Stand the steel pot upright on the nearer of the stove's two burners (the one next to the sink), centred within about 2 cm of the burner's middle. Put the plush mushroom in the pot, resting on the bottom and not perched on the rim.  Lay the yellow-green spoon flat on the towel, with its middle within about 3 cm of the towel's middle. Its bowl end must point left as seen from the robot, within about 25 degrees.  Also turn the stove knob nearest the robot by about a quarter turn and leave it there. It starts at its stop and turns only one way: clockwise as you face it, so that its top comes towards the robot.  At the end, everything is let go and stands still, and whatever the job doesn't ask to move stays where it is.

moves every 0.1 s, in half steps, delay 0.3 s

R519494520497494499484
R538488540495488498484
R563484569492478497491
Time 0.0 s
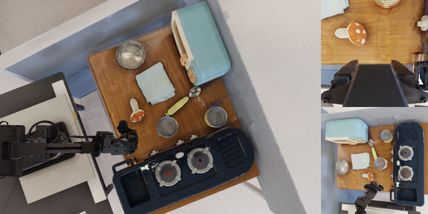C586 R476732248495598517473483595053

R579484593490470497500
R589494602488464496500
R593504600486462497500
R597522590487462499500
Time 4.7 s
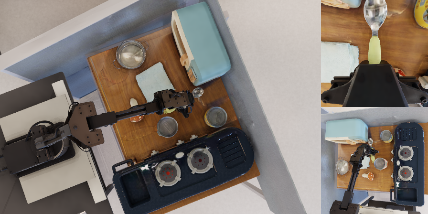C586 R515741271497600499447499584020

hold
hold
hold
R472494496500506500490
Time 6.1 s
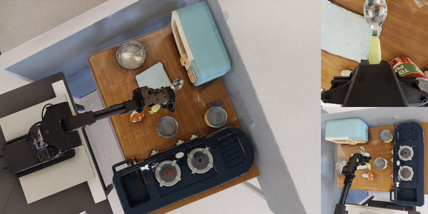C586 R503736274499600500417499556020

R489522522500424500490
R491524519500426500490
R489528515498426501490
R491534515498452501490
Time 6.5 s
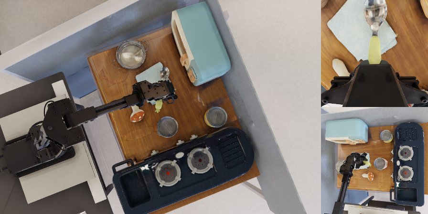C586 R502738279499600500400499502020

R492540512498478501490
R491546504499490503490
R491548499
R494536496497500503517
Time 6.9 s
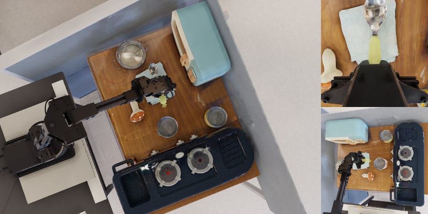C586 R502741282501600501406502466020

R494522496499500503517
R495512498499500503513
R494512496
R494512496
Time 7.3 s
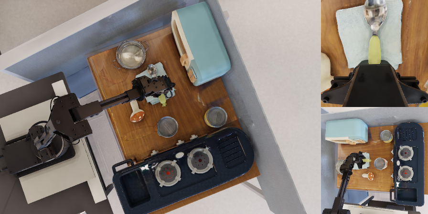C586 R501746283501600500406501465034

R495512498
R497510497
R497506497
hold
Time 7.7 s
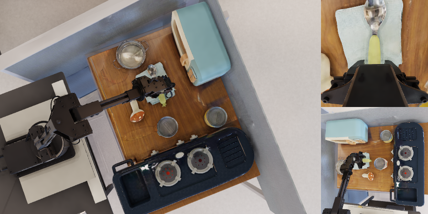C586 R501747282500600500406500465035

hold
hold
hold
R501476502
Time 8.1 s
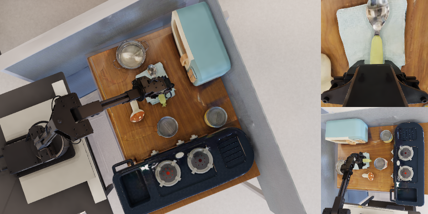C586 R500747282498600499406498465035

R499452503
R491446510503476497500
R483442522508452494500
R474456532508440494500
R466474533509432496500
R459484543509430496500
R455488549509432496500
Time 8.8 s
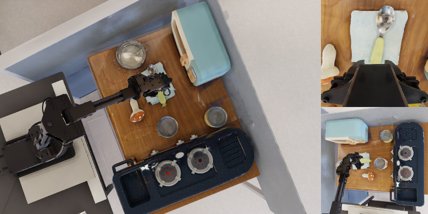C586 R498739285502600502421503438035

R451492555511430495500
R447494556511428495500
R452498552511430495500
R458500545511430495500
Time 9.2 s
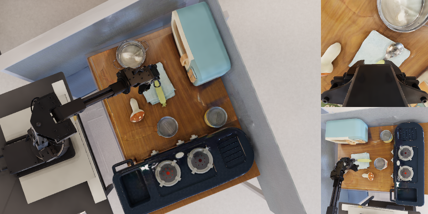C586 R490738293500600507464507407035

R468500533509444496500
R474500526506458498500
R485496517504478498500
R495496509504494500500
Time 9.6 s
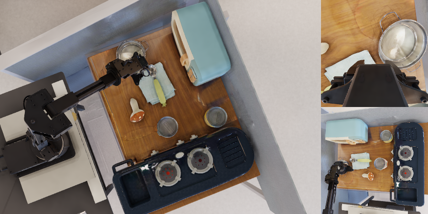C586 R482739301497599513513513402035

R499496503
R501494502
R501494502
R501496502
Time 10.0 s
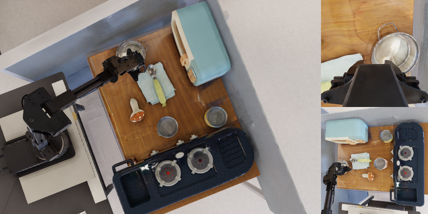C586 R480739303496599514523515404035

R501496502
R503496501
hold
hold
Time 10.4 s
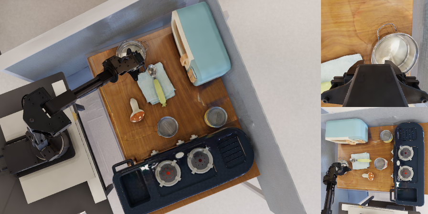C586 R479739303496599515523515404035

hold
R500516500500500500493
R500530500500502500493
R496542502
R494548502
R494548500
R492542501
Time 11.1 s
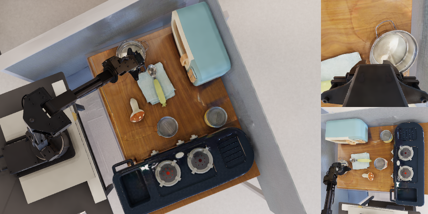C586 R480742304498599517522517404029

R492526501496498502471
R494514500496498502471
R496508500499498503485
R496508500498498501493
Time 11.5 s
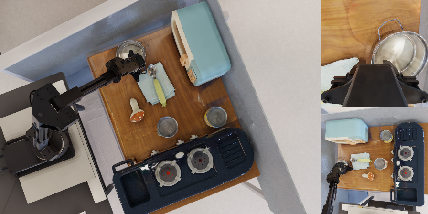C586 R480748304498599516522517404015

R496508500498500501493
R496506500498498501493
R496502500
R497498499
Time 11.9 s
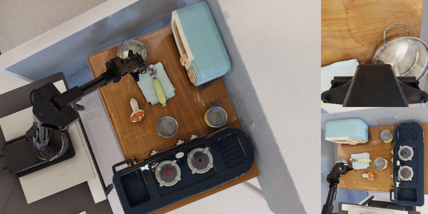C586 R480748304498599516523517404008

R497480499
R497462499
R498448501
R503434503
R503454503
R507474506
R505488502
R504488500
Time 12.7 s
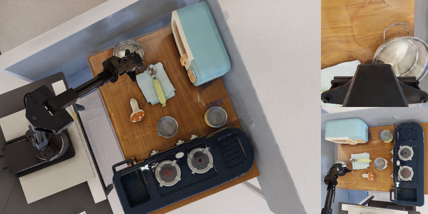C586 R478741303494599515523516404008

R504488500
R504492500
R503494503
hold
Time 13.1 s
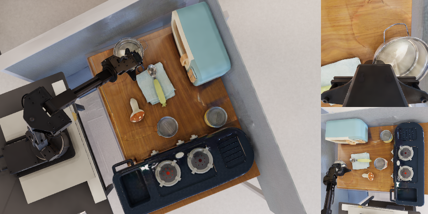C586 R478740303495599515523515404008

hold
hold
hold
R502488473500510500493
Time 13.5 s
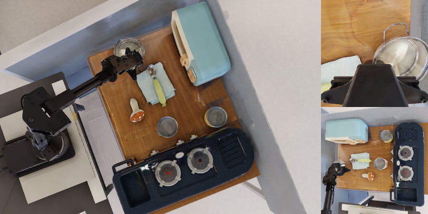C586 R478740303496599515523516404008

R506478446501520502493
R515460410502532499493
R518456376500542500493
R526454359500548500493
R529456356499550498493
R529466350499550498493
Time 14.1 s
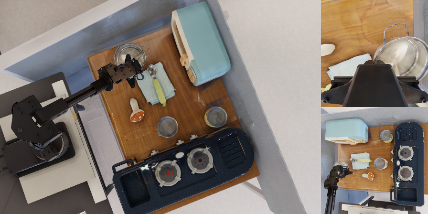C586 R479732291499599516508516402008

R526472349500550500493
R527480346500552500493
R527486346500550500493
R527494346501546502493
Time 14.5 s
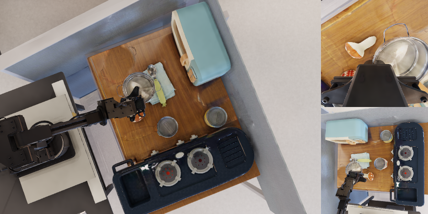C586 R485724265504599516478516404008

R527498346501546502493
R535512349502550499493
R537530353503554501493
R536548377502548504493
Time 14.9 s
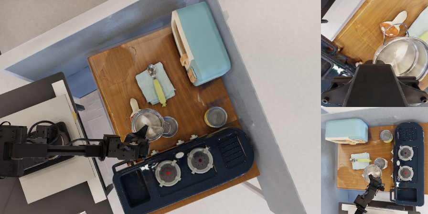C586 R490722238508599513452516414008

R534558399502542504493
R522558437502526504493
R511554463503514501493
R503548481503508501493
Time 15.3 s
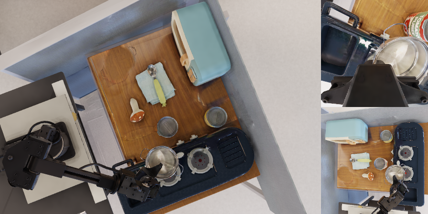C586 R497727216511599511429515431008

R503542490
R500528496502502499523
R497516499503502501523
R497510499503502501517
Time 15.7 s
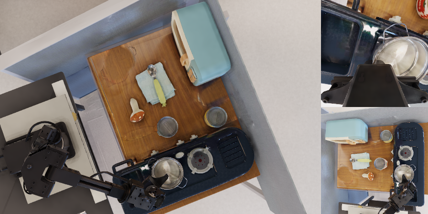C586 R499735211511599510425514435008

R497510497
R497510497
R497510499
R497508499
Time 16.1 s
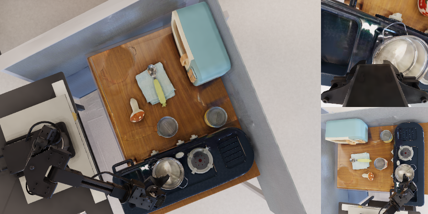C586 R499736211511599509425515436030

R499504498
hold
hold
hold
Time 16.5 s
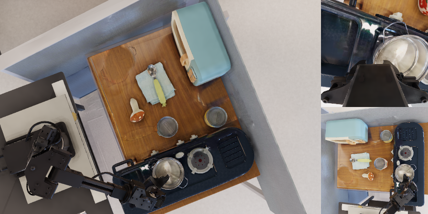C586 R499736211511599510424515436030

hold
R497470499
R496440500
R480438547494510500500
R472438589484518498500
R465460625482512499516
R468484647483506501516
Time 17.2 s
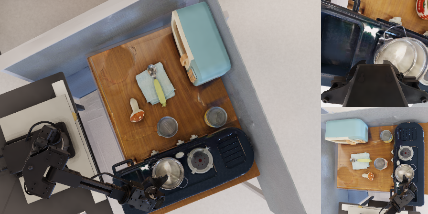C586 R498730211512599509420515442030

R464502653485502500509
R464510653487500499500
R459518653486500502500
R459526653486500502500
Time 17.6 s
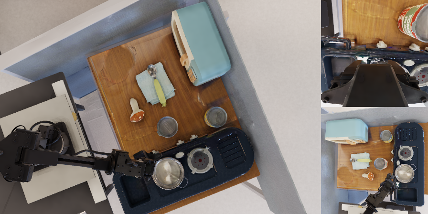C586 R491727235510599496410507456046

R458536640486500502500
R459544627484500504500
R468540591487498505500
R474532563489494505500
